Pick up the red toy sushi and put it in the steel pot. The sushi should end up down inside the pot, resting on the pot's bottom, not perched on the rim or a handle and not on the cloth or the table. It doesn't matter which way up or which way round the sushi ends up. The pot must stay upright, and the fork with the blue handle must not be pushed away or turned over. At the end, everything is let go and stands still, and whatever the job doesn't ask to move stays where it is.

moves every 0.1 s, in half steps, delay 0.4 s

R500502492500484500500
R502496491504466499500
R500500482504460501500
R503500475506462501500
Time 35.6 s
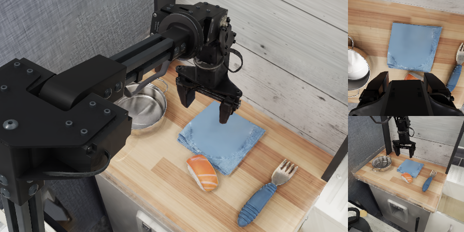C556 R512632341503600495415505552052

R505502466506464501500
R505506464506464501500
R505506464506466501500
R506508468506466501500
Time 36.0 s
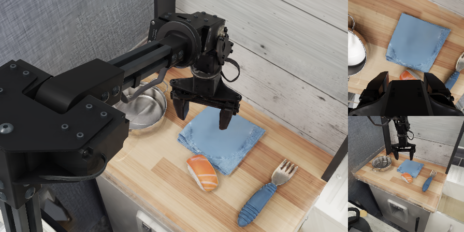C556 R510634337502600493404504529052

R507510474506464499500
R506510480506468499500
R506504491506482499500
R507504496506482499500
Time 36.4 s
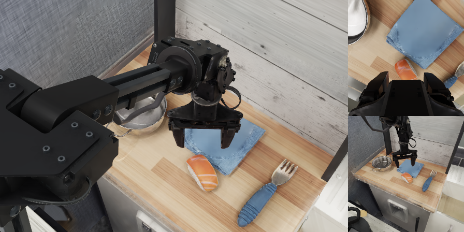C556 R510637329500600494400500500052

R508504500506476499500
R506506499506478499500
R506506501506476501500
R506508501504472501500
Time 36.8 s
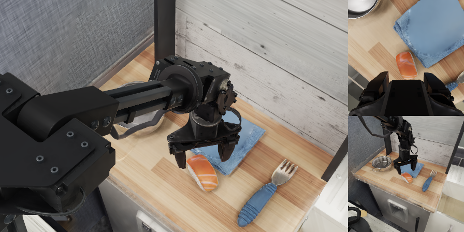C556 R510640325500600494402498478052

R507504503504482499500
R507504503504488499500
R506504507506486499500
R505502505504492499500
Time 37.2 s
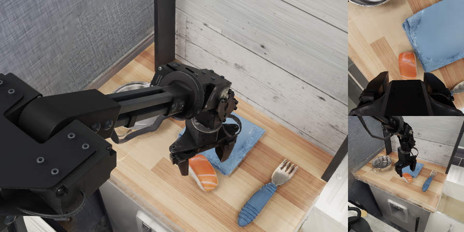C556 R510642324499600496409498459052

R507498505
R507496505
R507496505
R507494505505502497500
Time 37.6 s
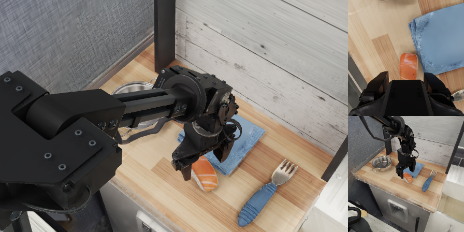C556 R510643324498600496414497449052

R505494505
R505496505
R505496503
R502496502
hold
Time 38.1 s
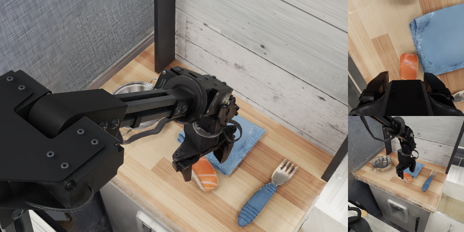C556 R510644324498600496414497448052

hold
R500512502
R501522504
R500526500500498500500
R498528498
R497522496
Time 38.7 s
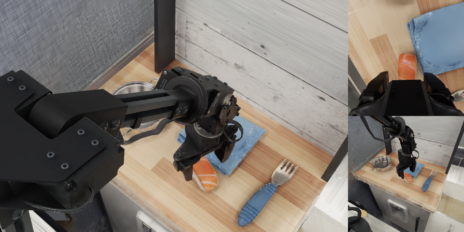C556 R511644324499600498414498449052

R497518496
R497514496
R497510496
R497508496496500503460
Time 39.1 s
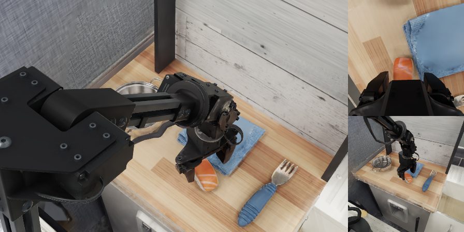C556 R512647325501600499414500448052

R497506496498500502460
R498504498498500500464
R498502498498500500472
R497502496498500500472
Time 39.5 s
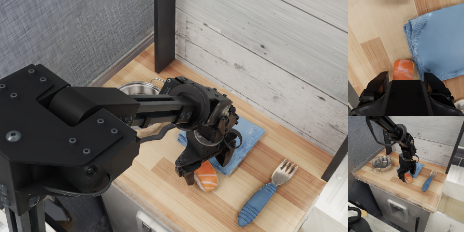C556 R512649325500600499414500448044

R498502498498500500473
R498484500
R498464502
R484446520
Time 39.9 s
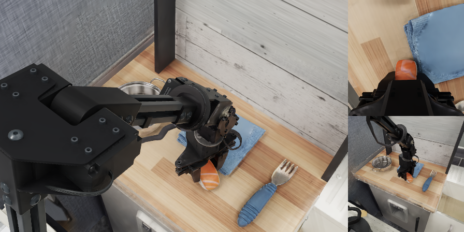C556 R511650325500600499414499448029

R471434537
R462444555505496497490
R454462563504494497490
R449472559
R447480560502494498490
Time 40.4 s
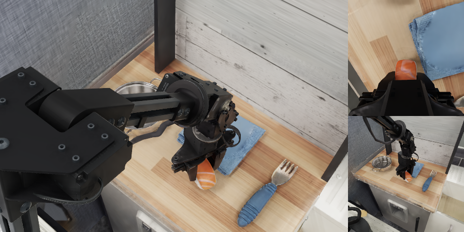C556 R509645325497600496413495451029

R445486560502494498490
R448490556500494498490
R453498550500494498490
R458502545
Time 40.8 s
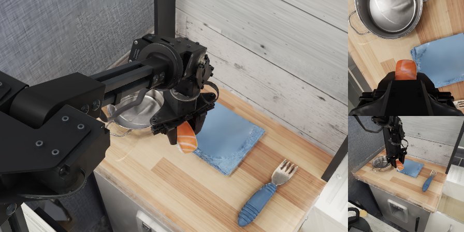C556 R502637336498600498413498451029

R463502538
R472500524
R479502519
R481504518
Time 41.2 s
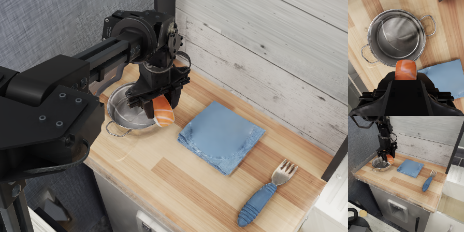C556 R494636346499600499413499450029

R481504518
R483504516
R485502515
R487504515
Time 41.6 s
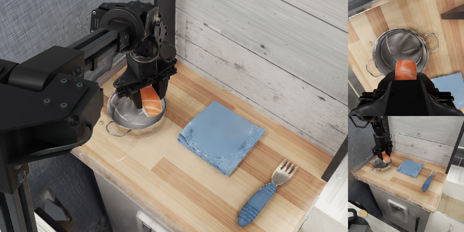C556 R489637350499600499414499450029

R488506513
R490506512
R493504507
R495498507
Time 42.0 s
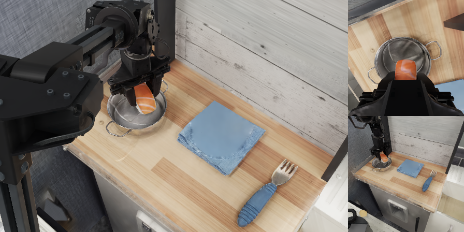C556 R487639352499600498414498450029

R495496507
R495496505
R495496505
R495496507
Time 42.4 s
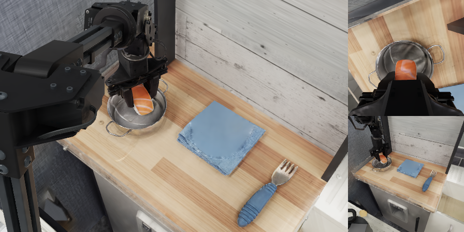C556 R486640353499600496414497449029

R497496507
R499498504
R500498502
hold
hold
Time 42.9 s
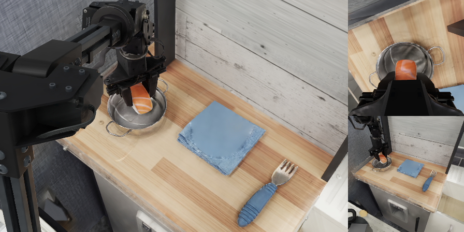C556 R486640353499600497414498449029

hold
R497516496498500502490
R494532491
R494542489
R493542487
R494536489
R496528491
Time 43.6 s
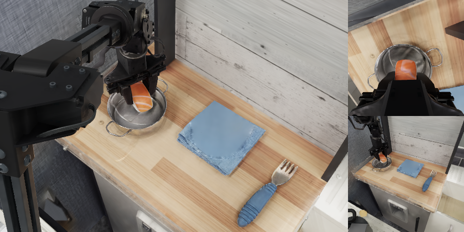C556 R486641355500600499414500449029

R497520495
R497516495
R496510493496502503514
R497506495498502502514
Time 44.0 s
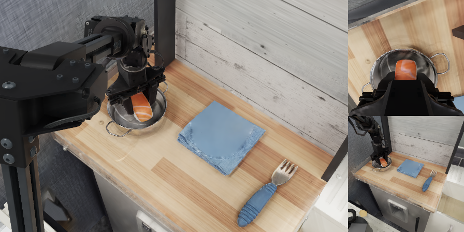C556 R485647354500600499414500449029

R496506493498500502511
R496506493
R496504493
R497504495
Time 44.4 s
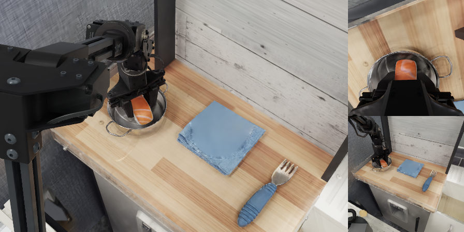C556 R485649354500600499414500448035

R499502496
R499490496
R500480498
R500458500
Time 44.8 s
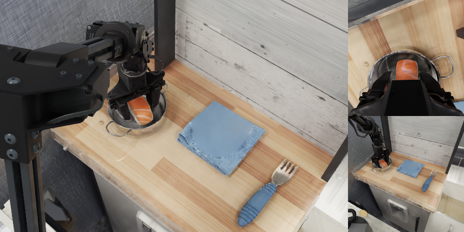C556 R485650354500600499414499449041

R500440500
R502426502
R503420505
R504446507
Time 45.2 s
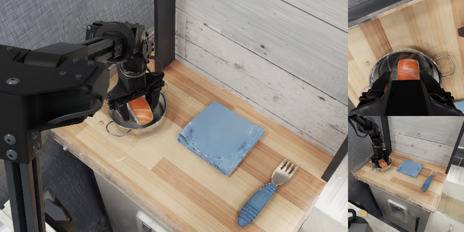C556 R485649353499600497414498449041

R503476505
R502494502
R502496502
R502496502
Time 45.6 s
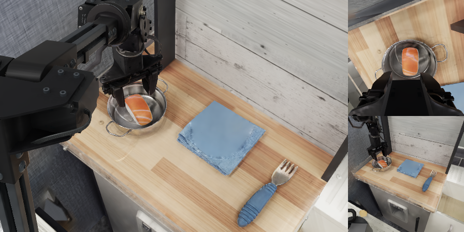C556 R484637352499600496414497449041

R502494502
R502496502
hold
hold
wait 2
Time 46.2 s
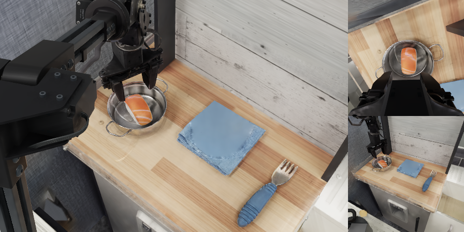C556 R485635353499600497414497449041

hold
hold
hold
hold
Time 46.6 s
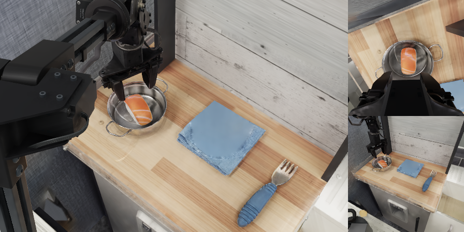C556 R485635353499600497414497449041

hold
hold
hold
hold
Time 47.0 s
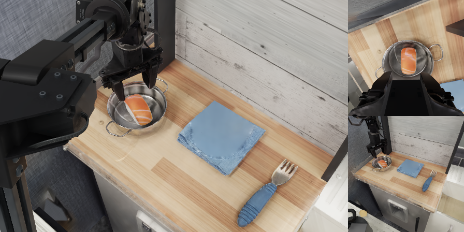C556 R485635353499600497414497449041

hold
hold
hold
hold
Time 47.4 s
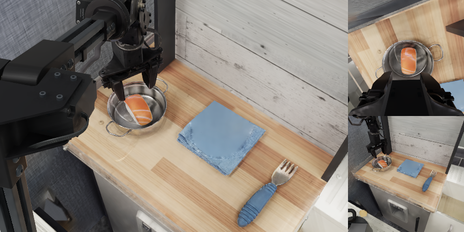C556 R485635353499600497414497449041

done
